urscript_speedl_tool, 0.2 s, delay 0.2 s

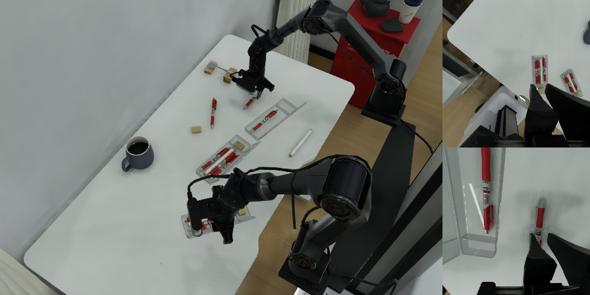R 126 1204 1103, 1 100 0, -81 1 58, 29. L -17 1014 479, -23 97 10, -21 -15 97, 24. Camera 1232, 0 82 58, 100 0 0

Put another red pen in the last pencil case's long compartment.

speedl(in_tool([-0.002, 0.001, 0.003, 0.00, 0.00, 0.00]), a=5) # right
rq_move(179) # right
speedl(in_tool([0.000, 0.000, 0.000, 0.00, 0.00, 0.00]), a=5) # left
rq_move(193) # left
